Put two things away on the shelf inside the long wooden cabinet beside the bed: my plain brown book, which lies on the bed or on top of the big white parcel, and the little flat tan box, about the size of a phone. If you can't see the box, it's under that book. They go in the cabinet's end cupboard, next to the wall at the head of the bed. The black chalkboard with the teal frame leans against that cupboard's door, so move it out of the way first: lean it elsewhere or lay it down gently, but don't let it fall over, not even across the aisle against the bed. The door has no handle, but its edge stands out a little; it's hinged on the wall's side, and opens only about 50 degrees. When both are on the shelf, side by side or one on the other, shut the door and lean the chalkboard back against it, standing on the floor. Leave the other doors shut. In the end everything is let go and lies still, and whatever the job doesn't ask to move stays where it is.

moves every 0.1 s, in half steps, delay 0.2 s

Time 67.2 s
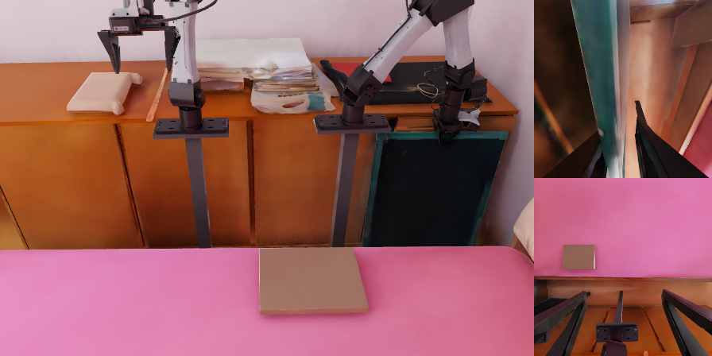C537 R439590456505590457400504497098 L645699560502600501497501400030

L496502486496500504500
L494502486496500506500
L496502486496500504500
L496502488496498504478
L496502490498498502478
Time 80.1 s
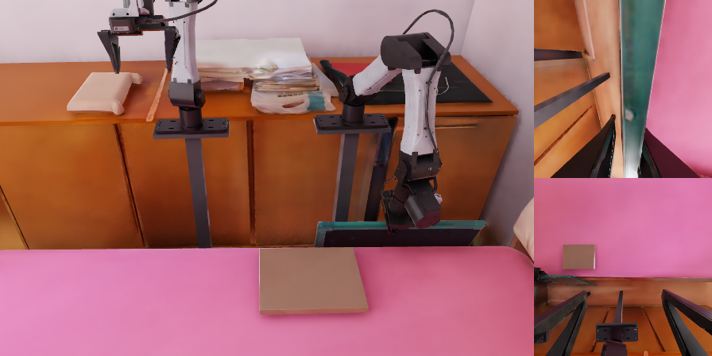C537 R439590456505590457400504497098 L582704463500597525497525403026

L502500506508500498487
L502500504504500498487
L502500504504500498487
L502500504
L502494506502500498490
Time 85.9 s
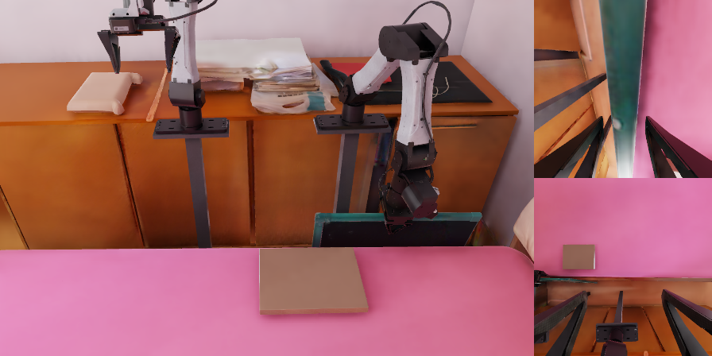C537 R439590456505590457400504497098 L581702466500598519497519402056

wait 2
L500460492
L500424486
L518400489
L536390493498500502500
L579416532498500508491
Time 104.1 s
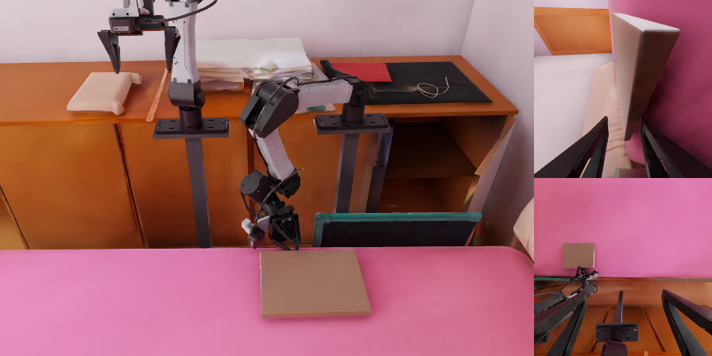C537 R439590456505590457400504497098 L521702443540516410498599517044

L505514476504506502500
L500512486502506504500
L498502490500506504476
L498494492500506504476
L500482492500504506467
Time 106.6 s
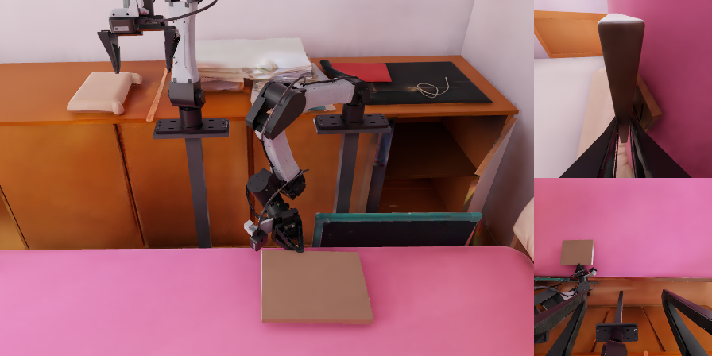C537 R439590456505590457400504497098 L522700438536519409497598519018

L500494512
L497486524
L495488538
L492492550498500496490
L490502556
L496508560500498492490
L504510560500496490490
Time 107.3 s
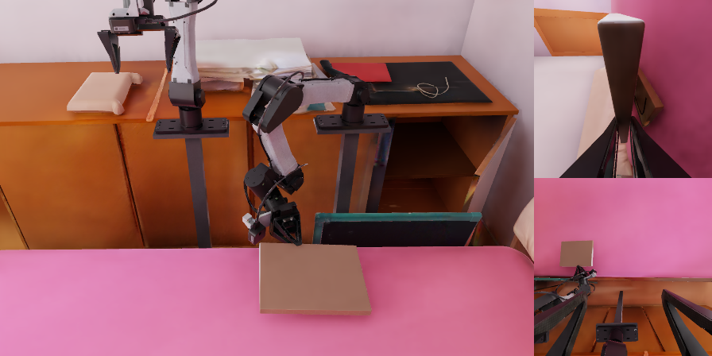C537 R439590456505590457400504497098 L520697442536517408495599517018

L508508558498494490490
L512510550498494490490
L517514545498492488490
L521522533500492488490
L523528525500492486490
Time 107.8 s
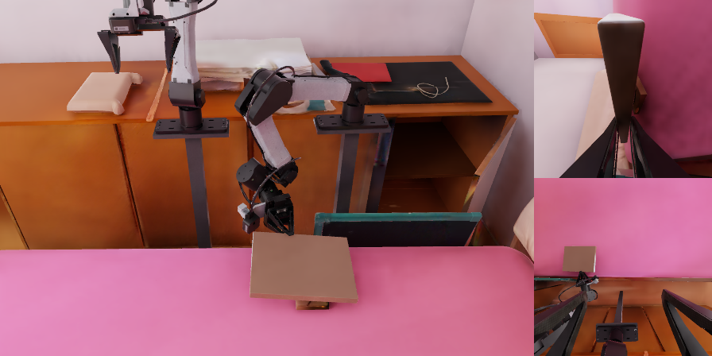C537 R439590456505590457400504497098 L516698451533516407494599515018

L525534517500492484490
L529540517503492482490
L537544521505494478514
L543542525507494474500
L543538525507496474519
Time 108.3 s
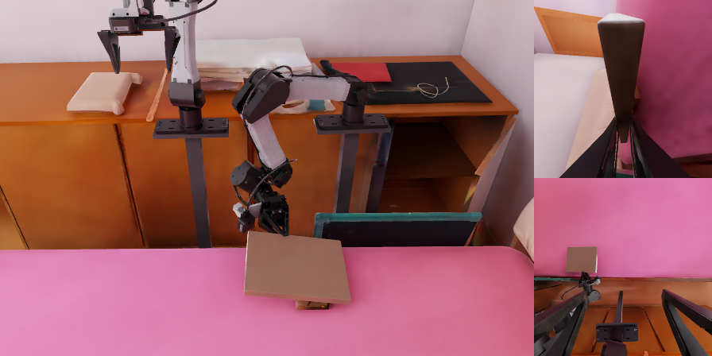C537 R439590456505590457400504497098 L513700452533515407489599512018

L537544523511500474507
L533548523515502474506
L531548523517502473500
L534546515519504473500
L538546507519504473500
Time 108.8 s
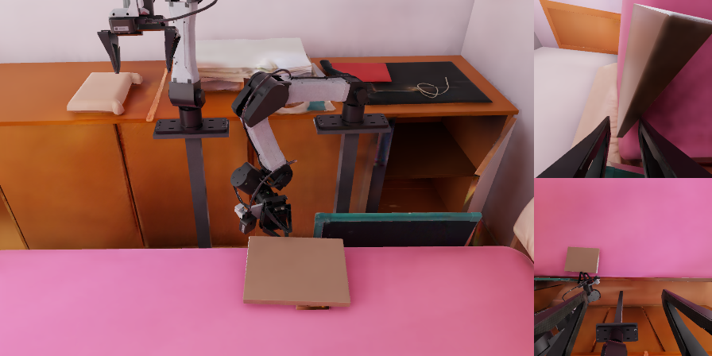C537 R439590456505590457400504497098 L515699452537511408487599507039

L540548499521504475500
L544550493521504475500
L542552491523506475500
L534554493525508475500
L526554497525512477500
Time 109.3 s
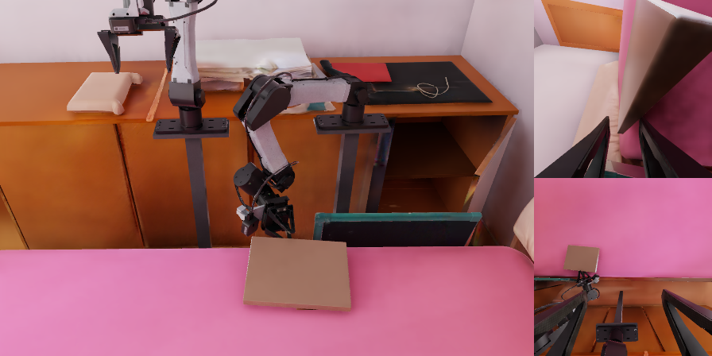C537 R439590456505590457400504497098 L516699450539510409488599505040

L522556499525512477500
L522558499525514477500
L524560499525512477500
L524558503525514477500
L520558507525514477500
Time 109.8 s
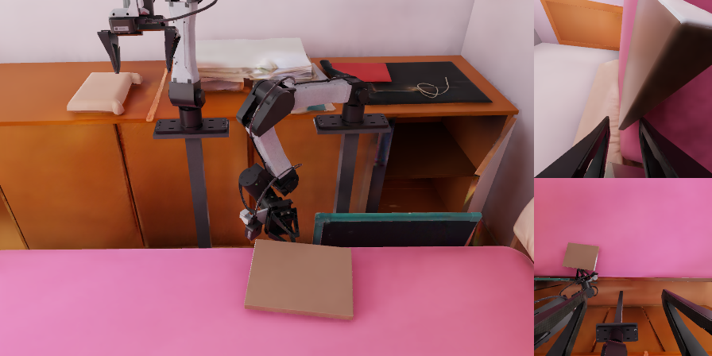C537 R439590456505590457400504497098 L519698446541510409488599505040

L516558512525514479500
L516560514525514479500
L516560514525512479500
L516560514525512479500
L516556514523512479500
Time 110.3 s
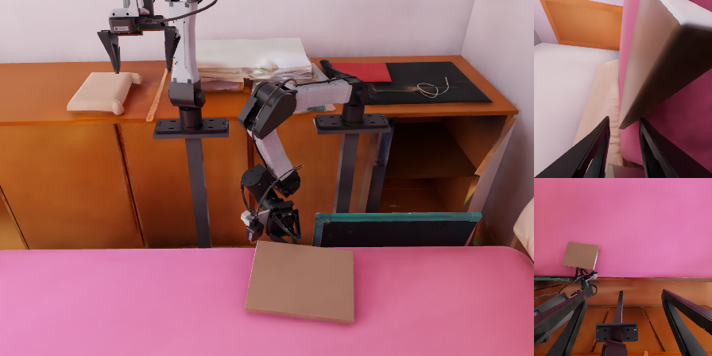C537 R439590456505590457400504497098 L520698445541510409488599506040

L512542512519508483500
L506524508512506488500
L500512504508504492500
L500506502504502496500
L498506500
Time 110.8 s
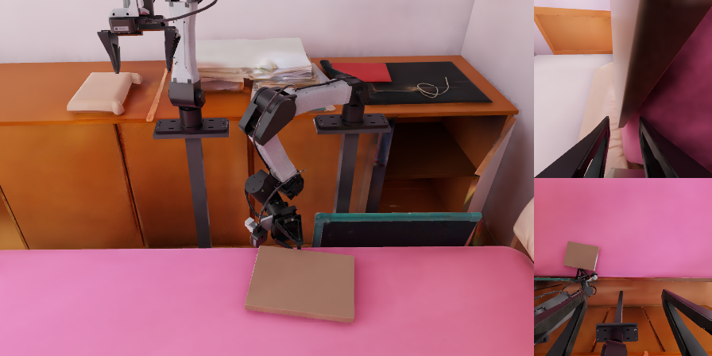C537 R439590456505590457400504497098 L522705447538515409496599515040

L498506500
L500506502
L500506502
L500504502
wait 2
L492500508504502500500
L484498514
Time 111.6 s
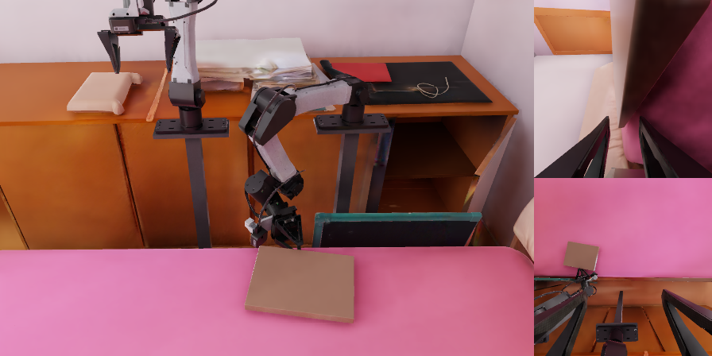C537 R439590456505590457400504497098 L522705447538515409497599515040

L477496519506502502500
L473494525506500504500
L471496525506500504500
L469494519502498508500
L474492513500494510500
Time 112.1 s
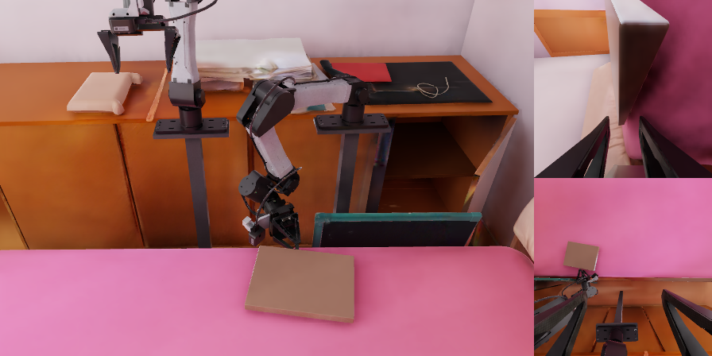C537 R439590456505590457400504497098 L520705449538518409500598520040

L470488507496492512500
L468486503496492512500
L464486505494492512500
L462486503494492514500
L462484503494492514500
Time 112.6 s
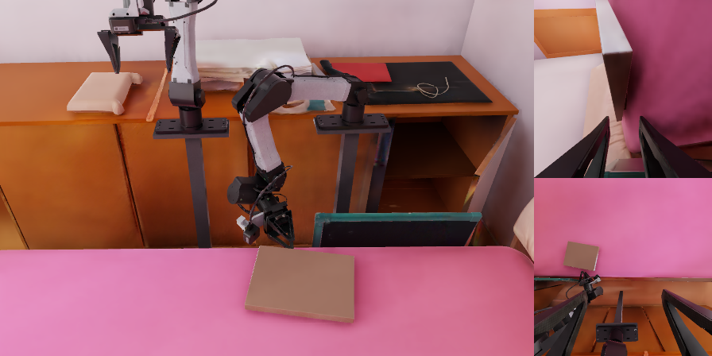C537 R439590456505590457400504497098 L517706452541521411501597523040

L464484503494492514500
L464484505496492514500
L466484503494492514500
L474484505494490512500
L484486504492490506500
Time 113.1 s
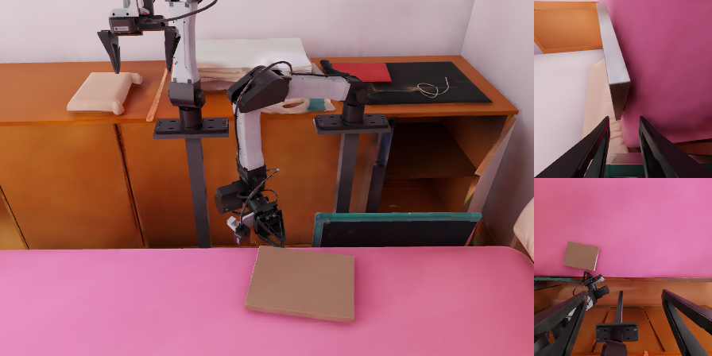C537 R439590456505590457400504497098 L510706453545522413498597524040

L494490504492490502500
L500496506492492498500
L502496506494492498500
L496494502492494498500
L492492500492494500500
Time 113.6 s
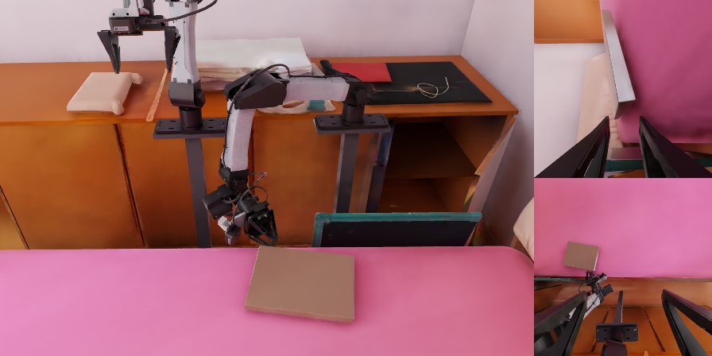C537 R439590456505590457400504497098 L506705452550524417492597523040

L490492498492494500500
L492492498492494498500
L496492500492496498500
L500492502492498498500
L502494504492502498500
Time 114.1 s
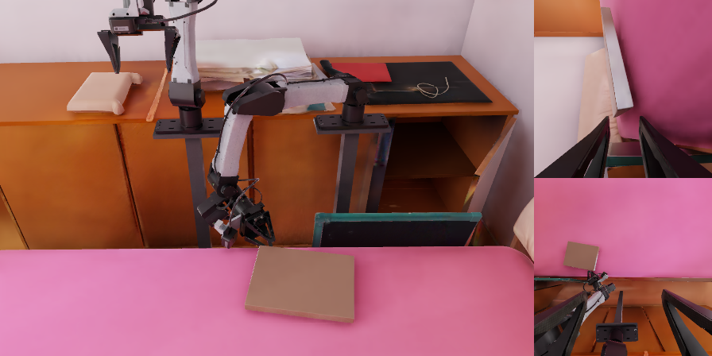C537 R439590456505590457400504497098 L504706451555523420491597522040

L500494502492502500500
L496494500492504502500
L494494500492504502500
L494496498494504500500
L494496498494504500500
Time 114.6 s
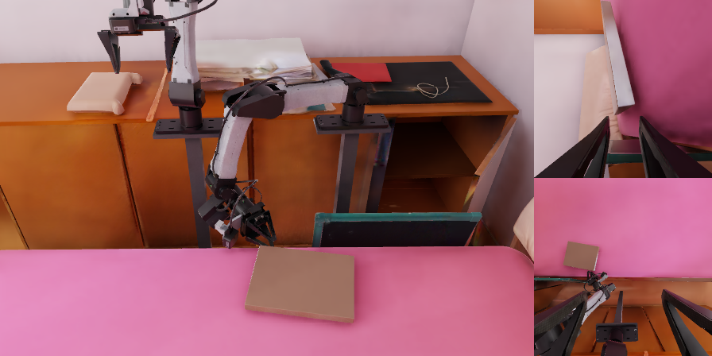C537 R439590456505590457400504497098 L505705452556522420492597521040

L496496498494504500500
L496496498
L496498498
hold
hold
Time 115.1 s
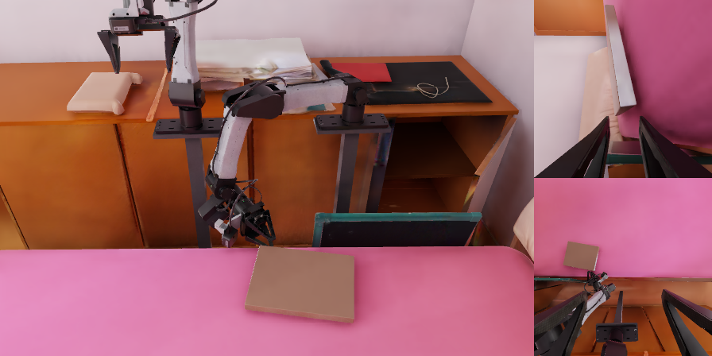C537 R439590456505590457400504497098 L505705452555520419492598519040

hold
hold
L504504496
L508506490
L512506484
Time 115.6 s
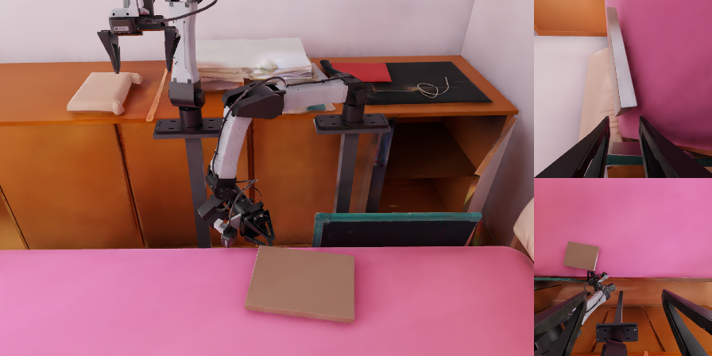C537 R439590456505590457400504497098 L504705452555520419492598518040

L511502478
L511498472
L513498466504494506500
L515500460506490510500
L513500458506490514500
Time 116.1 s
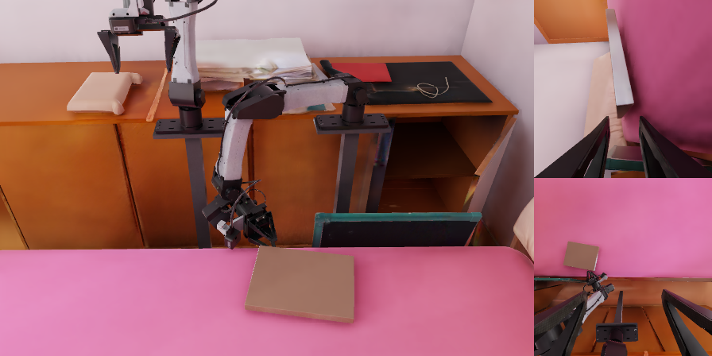C537 R439590456505590457400504497098 L506705451552515416498599516040

L509504460508492514500
L509506460508492516500
L501508468510494516500
L501508470512494512500
L503508470512494512500
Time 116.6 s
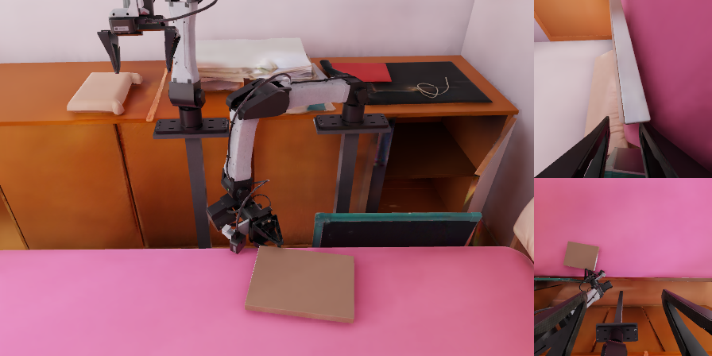C537 R439590456505590457400504497098 L510704447553513416498599514040

L503508468512494512500
L505510468512494514500
L507510466512496514500
L507512466512496516500
L507512468512496516500
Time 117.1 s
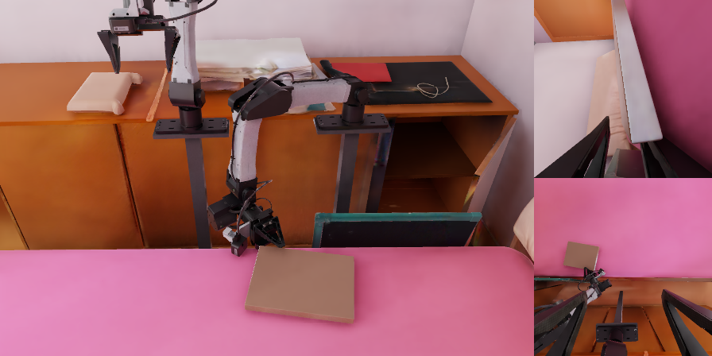C537 R439590456505590457400504497098 L511704444553511416500599513040

L503514472512496516500
L501514474512496516500
L503512474514494516500
L503512474514494516500
L503512474512494516500
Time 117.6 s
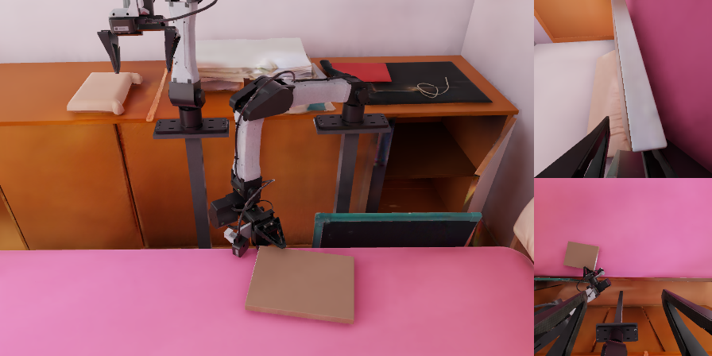C537 R439590456505590457400504497098 L511704443553511416500599514040

L503514474512494516500
L503514474511494518500
L501508482508496514494
L498504488502496512494
L498502490500498510481
L498500494500498506484
L498500494500498504473
L498500494500498504481
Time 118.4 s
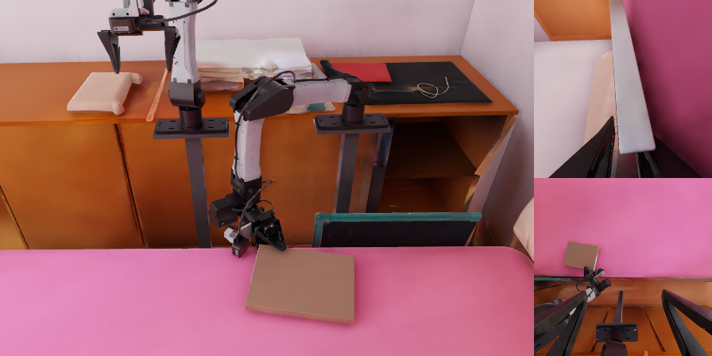C537 R439590456505590457400504497098 L511704443553512416498599514023

L498500494500498504482
L498500494500498504482
L500500494
L500498494
L500496494
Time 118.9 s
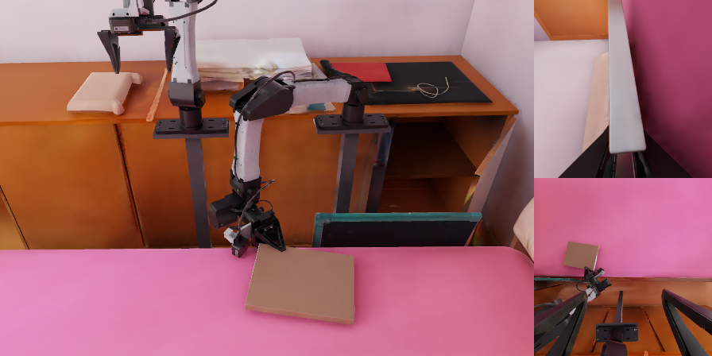C537 R439590456505590457400504497098 L511704443553512416498599513019

L500478494
L498460494502500504490
L500444494504500506490
L494430492504500506490
L486422486502498508490
L482420485502500508490
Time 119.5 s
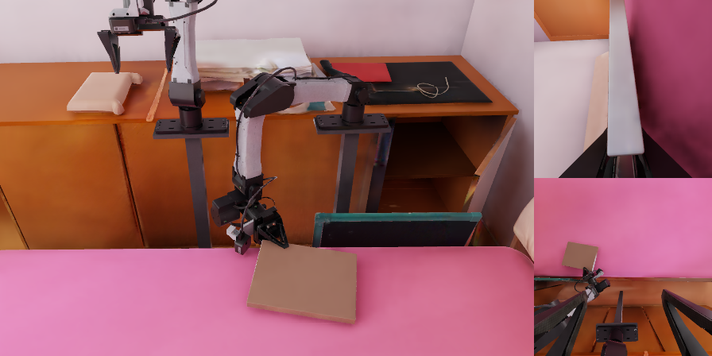C537 R439590456505590457400504497098 L513702444554513417499599515018

L484432488498500506490
L484440490494500506490
L482448485490500504490
L482450485490500504490
L482450485488500504490
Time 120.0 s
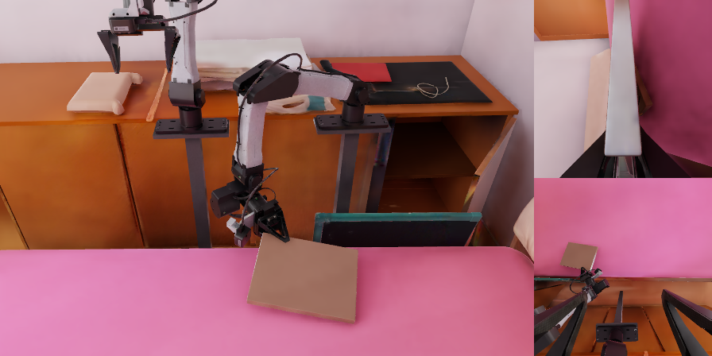C537 R439590456505590457400504497098 L513697444554519418496598521018

L482450485488500504490
L484454486488500504490
L486458488488500502490
L492466490488500500490
L498478494490498498490
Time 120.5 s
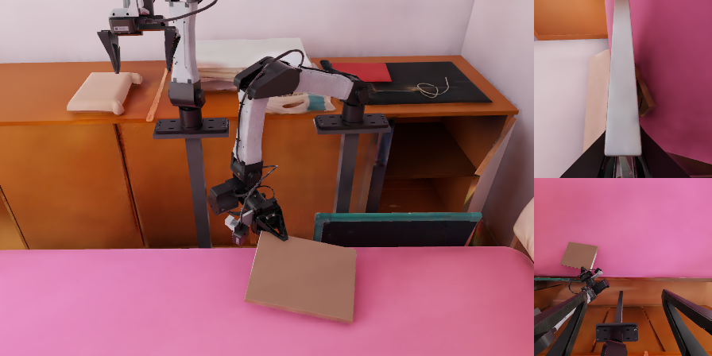C537 R439590456505590457400504497098 L512695444553521418495597522018

L502484498490498496490
L502486498490498496490
L500488496490498498490
L500490496492500498490
L500492498494500498490
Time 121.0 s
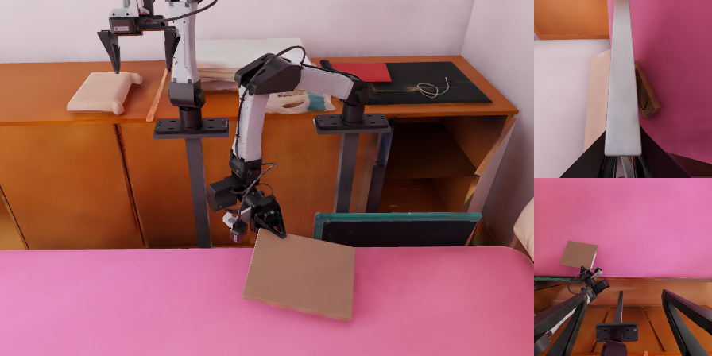C537 R439590456505590457400504497098 L511692443553520418494598520018

L502494500494500496490
L504494502496500496490
L504494500496500496490
L506462500496498496490
L508428500498498494490
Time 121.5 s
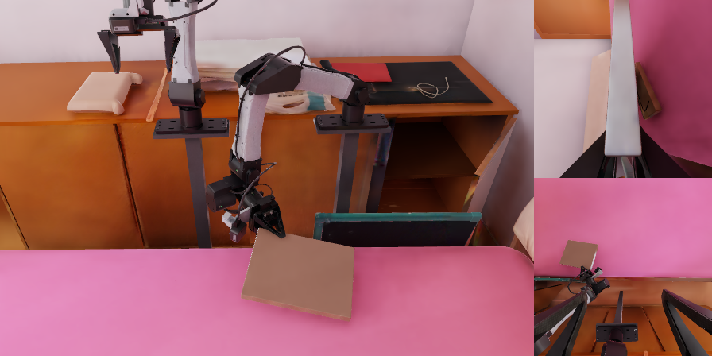C537 R439590456505590457400504497098 L511692443553519417493598518018

L534402495504492494490
L556388488508484494490
L596398489516474494490
L628420500528466493490
L649442527538462491490
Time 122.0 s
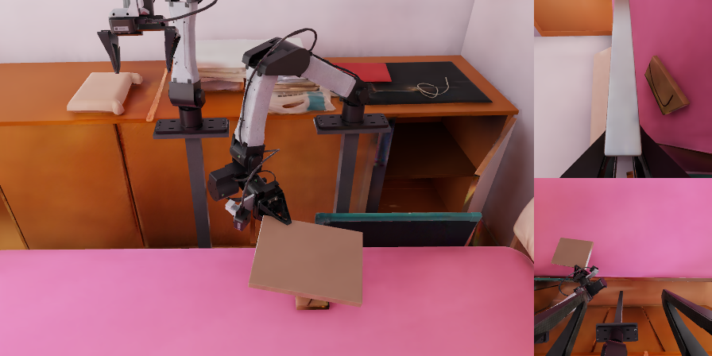C537 R439590456505590457400504497098 L515678441557519420494598519018

L651456545546462493490
L644468566548460497490
L640474582548458499490
L637482594546454501490
L639486606544452501490
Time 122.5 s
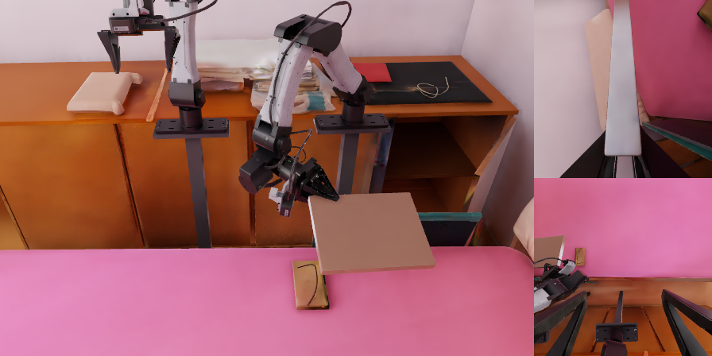C537 R439590456505590457400504497098 L543661443576523439495596529018

L638492616540446501490
L638494624536442501490
L634498630530436503490
L632498638526432505490
L626498644516426506490
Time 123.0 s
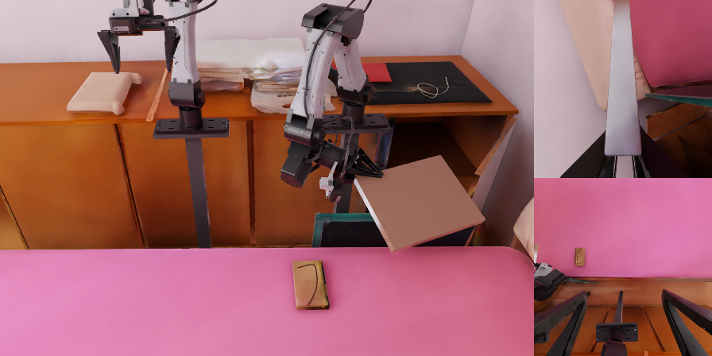C537 R439590456505590457400504497098 L570655456590525465489592537018

L619496650510424508490
L611498655502420508490
L603498659496416508490
L587504659486416508490
L573508656480416505490
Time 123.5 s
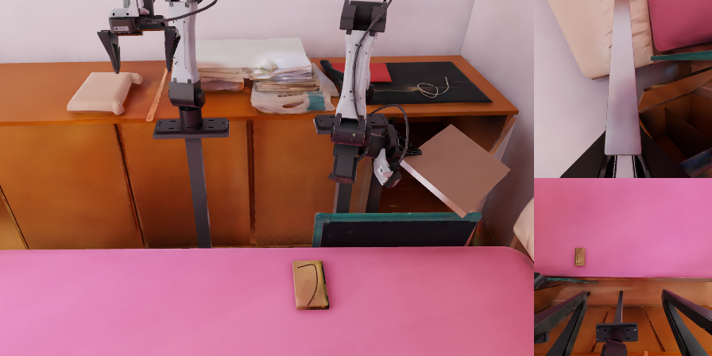C537 R439590456505590457400504497098 L596652477597523503477594524018

L558516646472420505490
L546524631466422503490
L536534615460426501490
L529542605456430499490
L523552597452432495490
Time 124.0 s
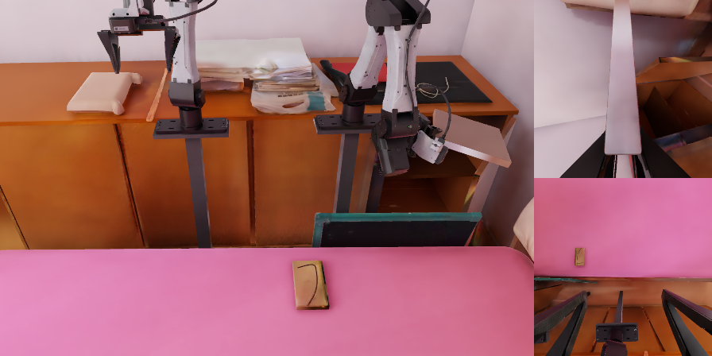C537 R439590456505590457400504497098 L615652500587524543479597489018

L519560589448434494490
L517572585446436492490
L518584581444438492490
L515602583442438492490
L516620581440438492490
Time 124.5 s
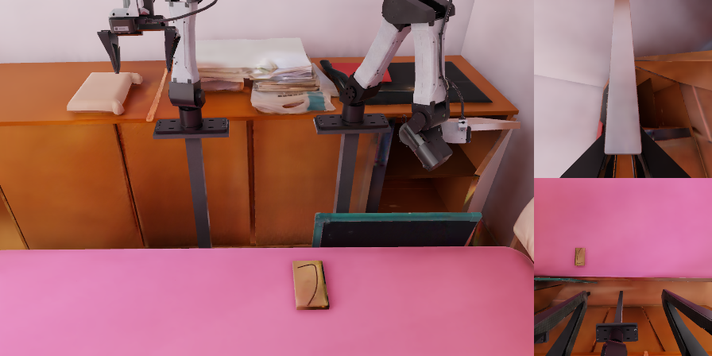C537 R439590456505590457400504497098 L625658517569529566506589455018

L512638580444446494490
L508648576446454498490
L508644564452468503490
L517634549456480505490
L525618537464494507490
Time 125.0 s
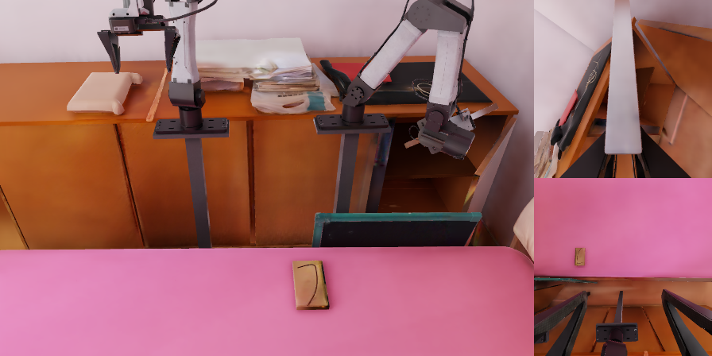C537 R439590456505590457400504497098 L630674537545541579540570441018

L531608529472502509490
L533596529482510515490
L539588529487516520490
L545578531493520522490
L549570532497522522490
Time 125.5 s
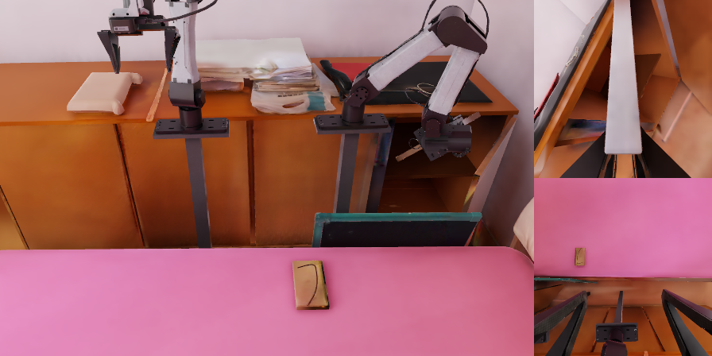C537 R439590456505590457400504497098 L632691551535548581545567441018

L549564534501522524490
L549562536503520526490
L547558539505518528490
L545558543507516530490
L537556545509516532490
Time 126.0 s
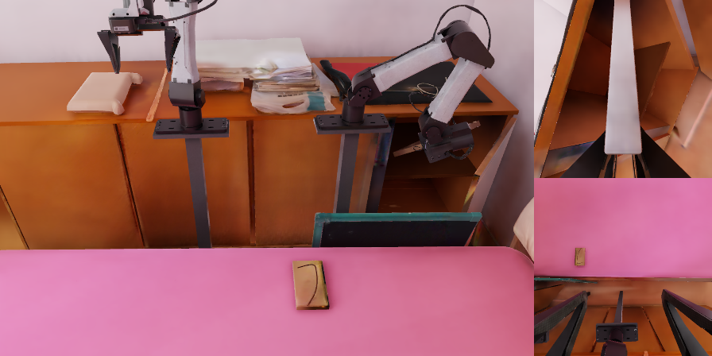C537 R439590456505590457400504497098 L638699561530546584535576446018

L533556545513514534490
L527556543513512534490
L527554541513510534490
L525556537511510532490
L521556533511508532490
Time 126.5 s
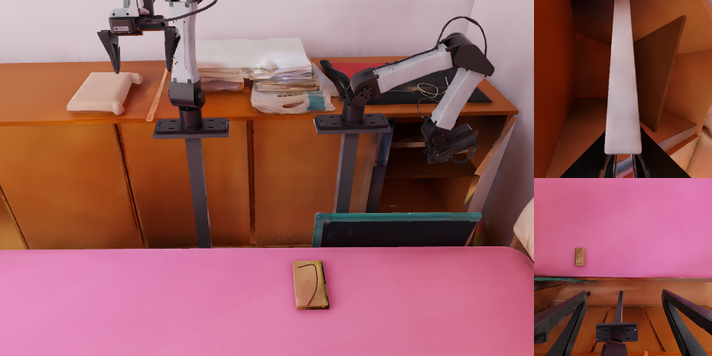C537 R439590456505590457400504497098 L644707574521541589514589456018

L517560527509508532490
L513564522509508534490
L510552512503510524490
L504540502498510516490
L500528494494510508490
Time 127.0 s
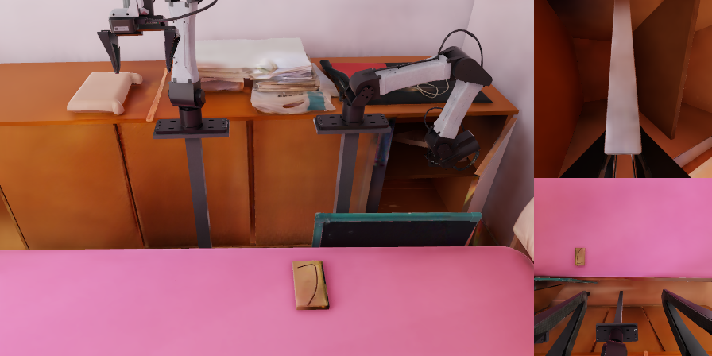C537 R439590456505590457400504497098 L647714582512533594496594467018

L504524492492508500490
L506526492490508498490
L506526492490508496490
L508526492490508496490
L508524492490508496490
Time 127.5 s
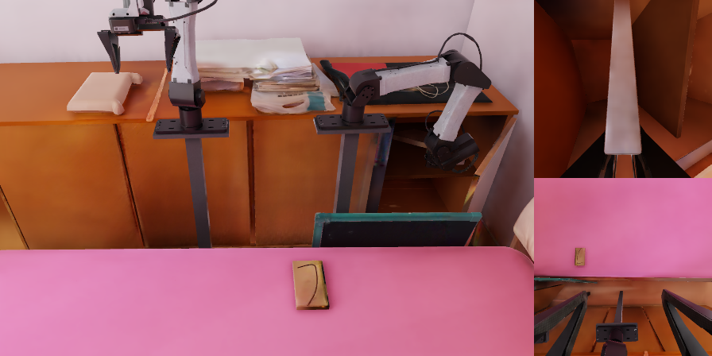C537 R439590456505590457400504497098 L646715582510531594489595470018

L512518492490508496490
L516510494492508494490
L514504496494504496490
L508502498
hold
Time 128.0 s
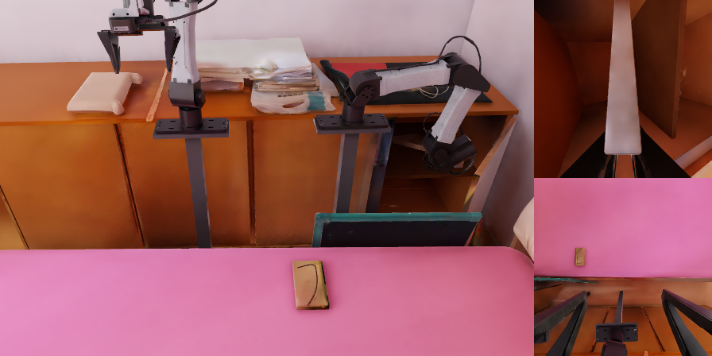C537 R439590456505590457400504497098 L646718582513534593489594467018

hold
hold
hold
hold
hold
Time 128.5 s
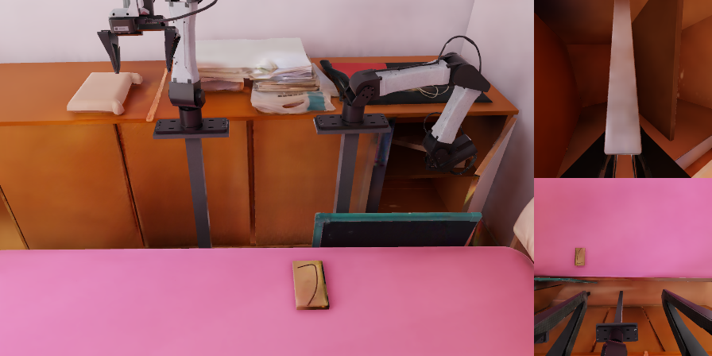C537 R439590456505590457400504497098 L647719582514535592490593466018

hold
hold
L502496500
L502496500
L502520508508500498490
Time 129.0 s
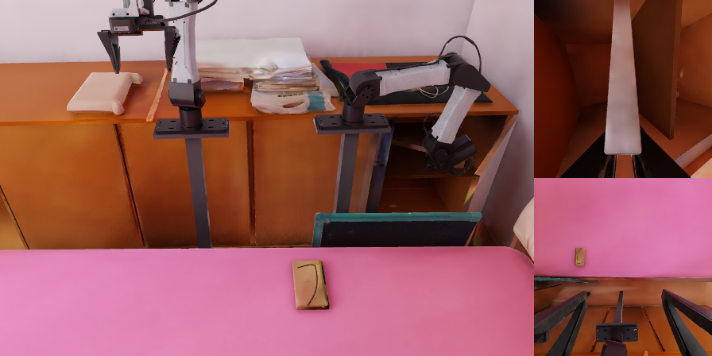C537 R439590456505590457400504497098 L647719581514536592489593466018

L504544516514498496490
L501564522520498497490
L487570526524496501490
L481558525524494503490
L485544524522492501490
